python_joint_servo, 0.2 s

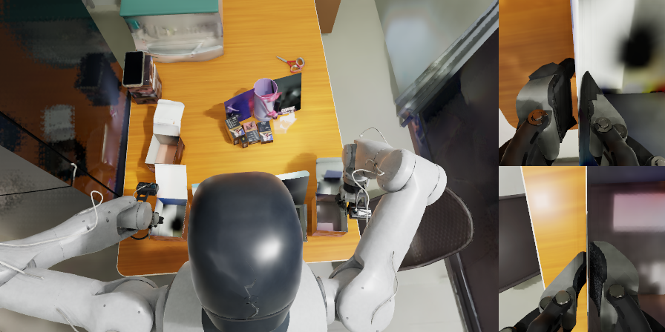R joints 35 -63 -88 -86 -112 -6 -62, 278 -364 100, -54 6 -84, 12 99 -1, 2. L joints -33 -16 59 -127 -12 38 -37, 287 314 104, 16 0 -99, -12 -99 -2, 2. Camera 11 -15 1242, 38 -1 -93, -5 -100 -1
right.servo_j([0.610, -1.097, -1.540, -1.496, -1.953, -0.104, -1.087])
right.gripper.move(0.002)
left.servo_j([-0.581, -0.275, 1.036, -2.219, -0.210, 0.660, -0.650])
left.gripper.move(0.002)

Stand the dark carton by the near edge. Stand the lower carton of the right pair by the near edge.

right.servo_j([0.604, -1.119, -1.533, -1.512, -1.982, -0.089, -1.073])
right.gripper.move(0.000)
left.servo_j([-0.494, -0.239, 0.989, -2.269, -0.234, 0.743, -0.589])
left.gripper.move(0.000)
